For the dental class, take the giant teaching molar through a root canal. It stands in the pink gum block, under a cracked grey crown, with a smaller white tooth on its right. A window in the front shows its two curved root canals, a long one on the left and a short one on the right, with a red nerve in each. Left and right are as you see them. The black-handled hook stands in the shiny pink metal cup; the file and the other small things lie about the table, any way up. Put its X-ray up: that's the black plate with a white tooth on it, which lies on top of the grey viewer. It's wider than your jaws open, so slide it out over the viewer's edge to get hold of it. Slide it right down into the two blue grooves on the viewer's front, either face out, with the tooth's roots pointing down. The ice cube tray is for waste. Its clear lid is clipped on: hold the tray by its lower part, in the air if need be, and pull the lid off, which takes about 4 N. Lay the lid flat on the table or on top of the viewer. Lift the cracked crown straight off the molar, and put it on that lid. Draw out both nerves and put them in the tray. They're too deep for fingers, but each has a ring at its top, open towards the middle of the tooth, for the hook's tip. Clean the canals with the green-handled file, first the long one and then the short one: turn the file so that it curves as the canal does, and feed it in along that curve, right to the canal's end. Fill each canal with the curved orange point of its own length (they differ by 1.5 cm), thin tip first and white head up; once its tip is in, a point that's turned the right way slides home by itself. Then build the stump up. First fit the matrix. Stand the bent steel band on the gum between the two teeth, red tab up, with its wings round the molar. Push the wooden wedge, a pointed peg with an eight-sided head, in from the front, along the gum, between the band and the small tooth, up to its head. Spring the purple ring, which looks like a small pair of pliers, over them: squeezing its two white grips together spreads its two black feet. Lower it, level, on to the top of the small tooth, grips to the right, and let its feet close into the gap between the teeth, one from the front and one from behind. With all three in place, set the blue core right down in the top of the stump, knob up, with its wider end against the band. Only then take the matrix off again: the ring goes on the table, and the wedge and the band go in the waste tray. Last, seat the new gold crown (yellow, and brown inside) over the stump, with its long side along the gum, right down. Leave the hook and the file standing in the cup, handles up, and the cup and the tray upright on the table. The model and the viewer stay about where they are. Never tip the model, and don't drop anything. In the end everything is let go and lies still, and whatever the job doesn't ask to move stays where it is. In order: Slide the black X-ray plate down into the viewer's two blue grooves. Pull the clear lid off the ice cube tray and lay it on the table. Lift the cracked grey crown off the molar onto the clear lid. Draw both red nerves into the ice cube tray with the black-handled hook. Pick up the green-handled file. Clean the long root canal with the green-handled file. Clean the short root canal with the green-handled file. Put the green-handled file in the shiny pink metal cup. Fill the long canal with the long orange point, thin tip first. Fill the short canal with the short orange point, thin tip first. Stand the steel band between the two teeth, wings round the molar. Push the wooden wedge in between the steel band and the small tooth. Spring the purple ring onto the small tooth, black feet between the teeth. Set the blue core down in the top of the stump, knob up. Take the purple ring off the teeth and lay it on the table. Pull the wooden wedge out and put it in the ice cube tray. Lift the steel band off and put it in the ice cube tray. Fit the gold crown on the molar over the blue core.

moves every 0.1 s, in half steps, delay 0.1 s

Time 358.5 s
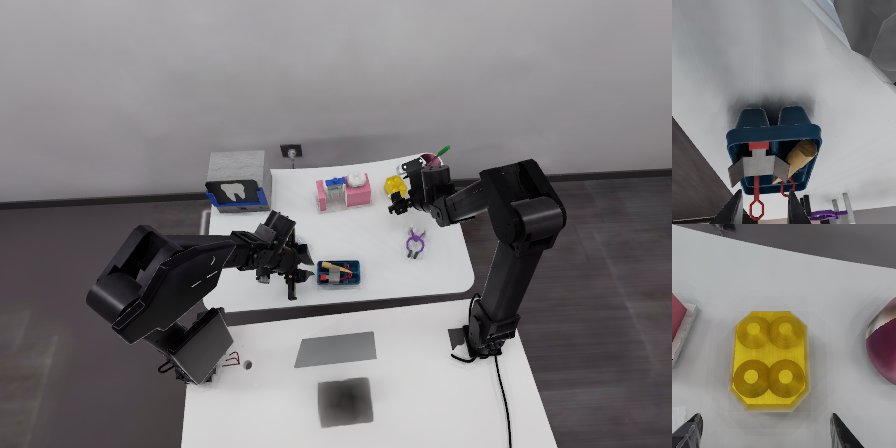C562 R544720390472571564591500541063 L481714333550586511503486599020

L511450531558562482500
L512450541566566485500
L511450549571566489500
L509452549573566491500
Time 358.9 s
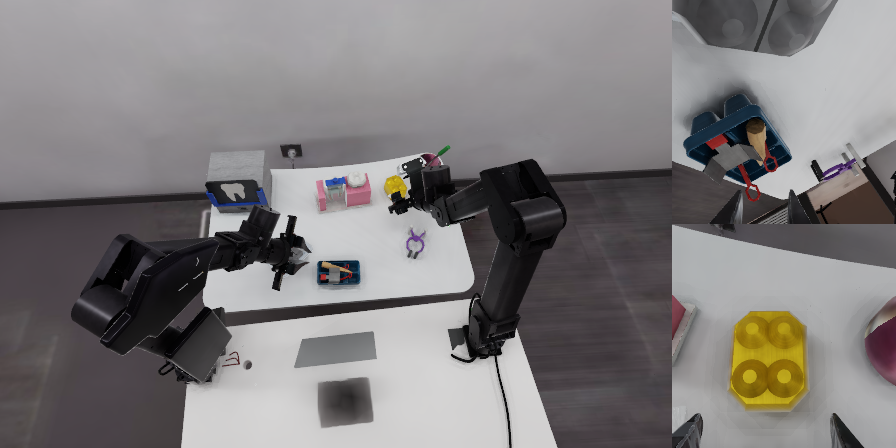C562 R545720390472571564591500541063 L479708341558578522534452581020

L505450549575564495500
L503448549576562500500
L502448544580560504500
L500444544582558506500
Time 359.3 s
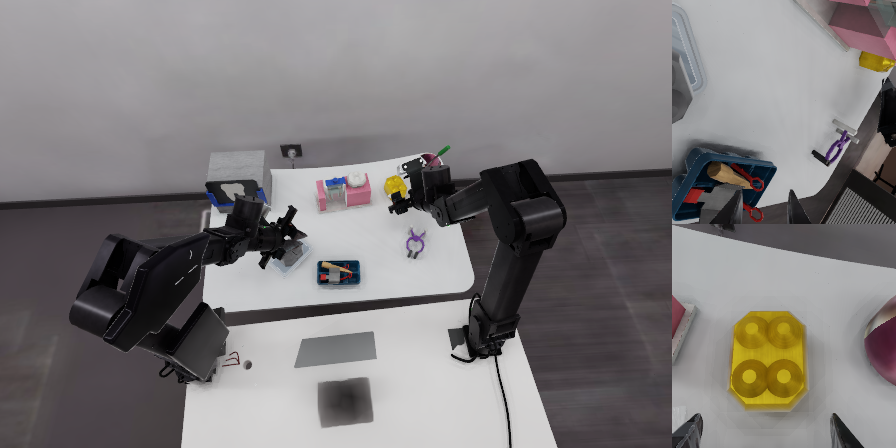C562 R545720390472571564591500541063 L476703350563570534558428539020

L498442540582556508500
L494440536583554512500
L493438531585552517500
L491438529585550519500
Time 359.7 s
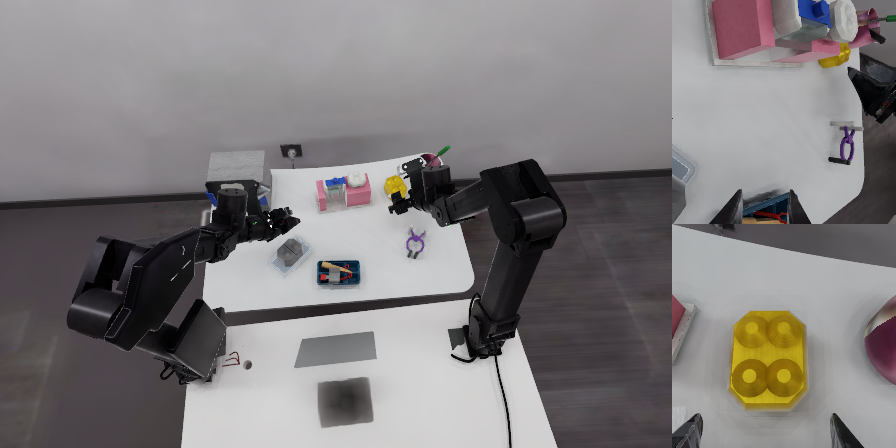C562 R545720390472571564591500541063 L471697357565560546572431488020

L489438525584548521500
L488438523586546525500
L488438519584544527500
L488438517584540529500
